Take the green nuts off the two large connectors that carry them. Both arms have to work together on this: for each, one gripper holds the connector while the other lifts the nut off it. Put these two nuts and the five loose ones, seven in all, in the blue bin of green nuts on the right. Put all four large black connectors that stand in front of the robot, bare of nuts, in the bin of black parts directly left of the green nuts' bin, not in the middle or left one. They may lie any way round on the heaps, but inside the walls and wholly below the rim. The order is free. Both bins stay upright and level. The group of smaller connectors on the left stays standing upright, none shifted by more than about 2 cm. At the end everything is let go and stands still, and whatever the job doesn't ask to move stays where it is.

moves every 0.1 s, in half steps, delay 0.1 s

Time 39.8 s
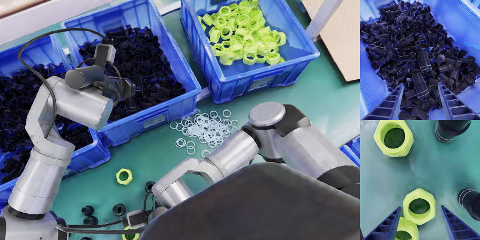C568 R481714259473596492470500596063e550637298 L455664348509575565599499487055e430623243

R499508497498502499460
R499502497500500500460
R500500496500500500460
R501500498500500500460
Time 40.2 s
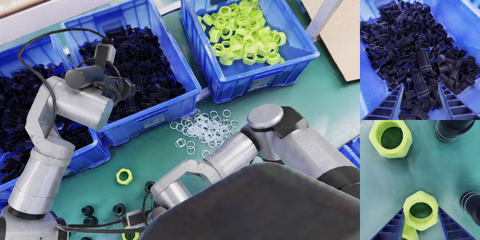C568 R481715259473596492471500596047e550637298 L455664348509575565599499487055e430623243

R501500498498500499460
R510474503491500495490
R519446511486500492490
R530420545492508498490
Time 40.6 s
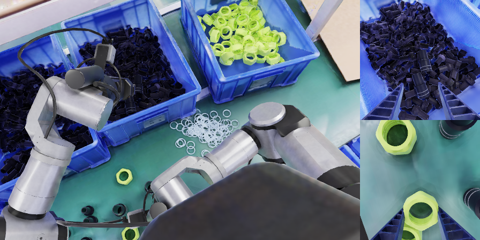C568 R484710259477596486471507595047e553634301 L455664348509575565599499487055e429623243

R542410568497518501490
R551410584506526506490 L506494469497506501500
R551412591513530510490 L510490439495510504500
R557420594514532508490 L518496404492520507500
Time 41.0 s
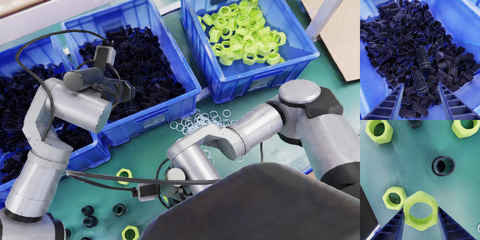C568 R494692276472596493489504599047e567624308 L455663342510577563599500484055e426623240

R557428597514534508490e595456508 L527502384487530506500
R559434603513538510490e599454496 L527516375486536508495
R561438604510540510490 L528528378486538508495
R560442608510542510490 L528544378483540509500
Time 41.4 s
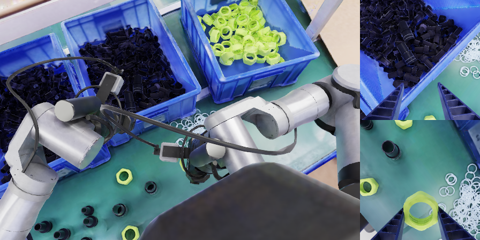C568 R506678297467594510516495599047e586613309 L460666317520583552592503460051e418625229

R559448610511544509490 L528550382481542510500
R559454614511544509490 L529558385481542510500e492524458
R558456616510546510490 L528564390483540509500e496528459
R562462621510548510490 L531570393484534507500
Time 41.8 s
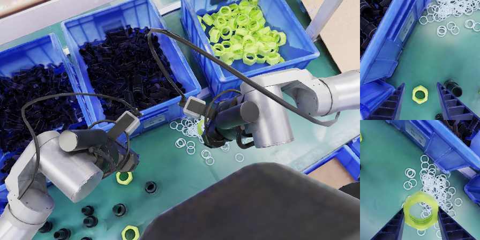C568 R519668321467590528548490587047e602601304 L466677294527591533575502434051e414628220

R563466619510548510490e546466468 L527574396486530508500
R562474621510548510490e533480475 L523564419490522506500
R561478622510546510490 L518552444494514503500
R563486623508546509490 L510526474497508501500
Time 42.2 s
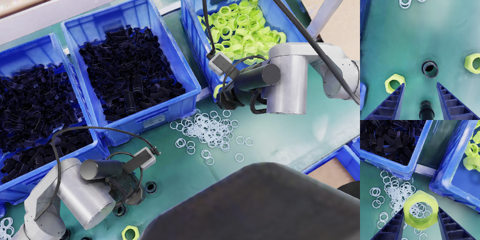C568 R531662345472585545575489566047e609595300 L470690277527594522564500423051e414632214

R564490626507546508490 L504510489
R561500627507546508490
R557506627508544509490
R555522621506542510490
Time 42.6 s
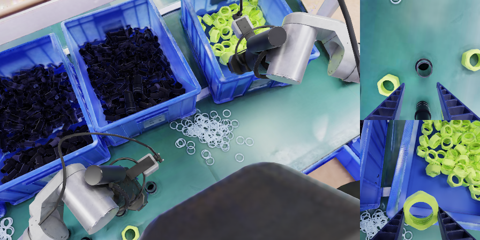C568 R544662371484580557592492538047e607598300 L471691276527594521563499422051e414633212

R555532621506542510490
R549550616505538507490e450566522
R545562611505536507490e436568523
R537584597505534507490
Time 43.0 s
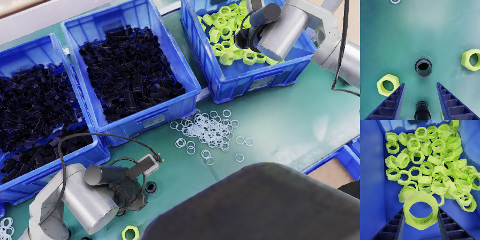C568 R554672396496577563599497511047e597609305 L471691276527594521563499422051e414633212

R533596588505530507490
R522604563501524505490
R520598550502522504490
R508572530502512501516
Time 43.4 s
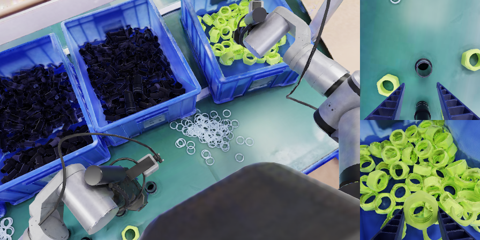C568 R558692410504575566600501493048e582619308 L471691276527594521563499422051e414633212

R508544514498504499516
R504516509500502500514
R501504503
hold
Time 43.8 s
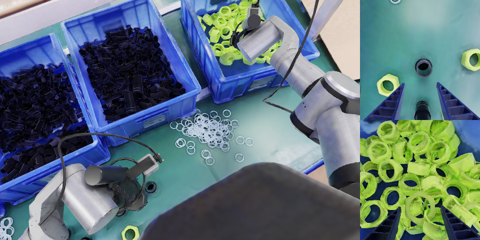C568 R560698412506575566600501490063e574621309 L471691276527594521563499422051e414633212

hold
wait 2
R498472492 L511520501
R497444482 L520542505
R492412458500494500500 L524550502
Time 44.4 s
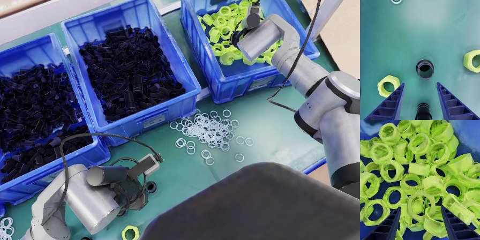C568 R559692410506575566599501490063e580619308 L473695277527594522563500422051e416635212

R482396435500492500500 L518546505
R472400412501486498500 L513538505
R464414397499482497500 L510532503
R461434383498476496500 L506518501498500499460
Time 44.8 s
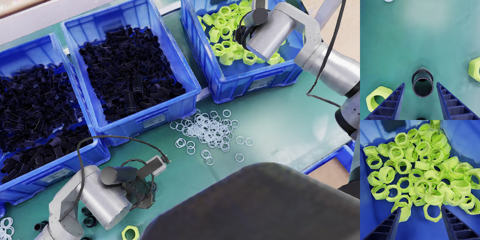C568 R555672393502576565600500497063e597611304 L475703278527594522563500422051e419638213

R456444378498472496500 L503508499498500499460
R455464369497466494500 L503502499500500500464
R453472368497462494500e546470468 L504502498500500500473
R453488365495456493500e540474470 L496474495500498500473
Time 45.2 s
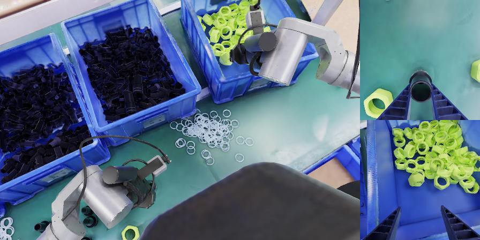C568 R545664367490577563598497520063e609602298 L475704278527594522563500422028e418638213

R451494368494452494500 L485446494500496500473
R449506367490446494500 L468412521507488499490
R451512368486440492500 L459394539511480497490
R453520372480434491500 L456384560515472497490
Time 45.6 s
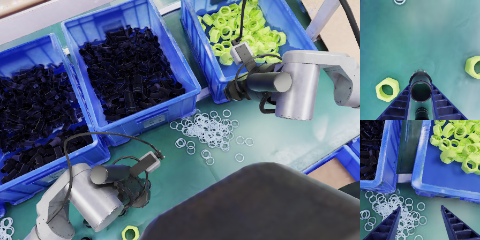C568 R535664340471582549582495557063e615596294 L470688281527593526570500428028e415633214

R452524374476432493500 L458384570517466498490e489468528
R455530382477432496500 L462390582520462498490e497470537
R454534384479430497500 L465396590521460496490
R453540385482430499500e477564517 L464408604521458496490
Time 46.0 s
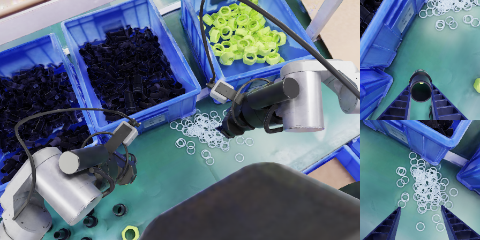C568 R524671314457589515542505591063e614597295 L462666297519588544587506451028e414627221

R451544384487428499500 L463418610521454496490
R452550383489430499500 L463440617521454496490
R450554382492432498500 L464454624521454496490e528476560
R451560384497436498500 L465490625519454495490e539490557
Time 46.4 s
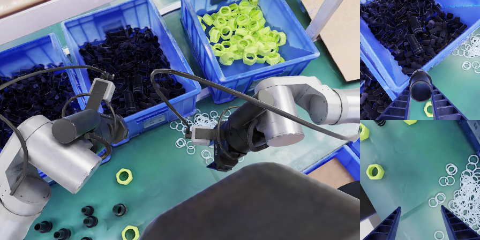C568 R514681289459590485491512599063e604613298 L453653321503579561599508485028e419624232

R452564387499438497500 L464516627519456495490
R453568388509448500500 L468556613515458495490
R451570392518458508500 L467576603516458496490
R465556404513468505500 L471602583514462496490
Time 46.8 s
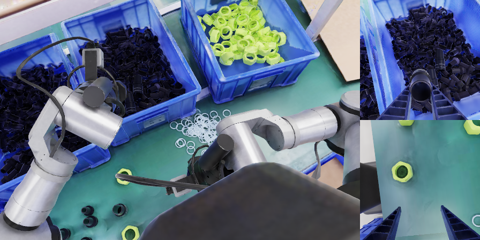C568 R503695268464591479454503589063e589630299 L446661346485569571598504518028e430626241

R477546423506476501500 L474616570511466497490
R489526466503488499500 L477618552506474497490
R501510489 L480610539505480499490
Re502506492 L482576524503488499524
